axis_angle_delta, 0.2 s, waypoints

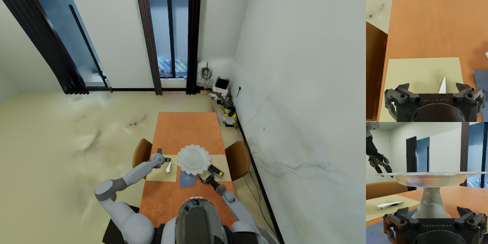R 504 -109 93, 76 65 -3, 65 -76 1, 102. L 589 236 140, 50 -2 -86, -5 -100 0, 102. Camera -54 36 1300, 70 2 -72, 2 -100 -1

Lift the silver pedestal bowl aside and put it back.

right position: 2.9 2.2 0.0; rotation: 0.42 -0.44 -0.79 0.2
left position: 0.0 0.0 0.0
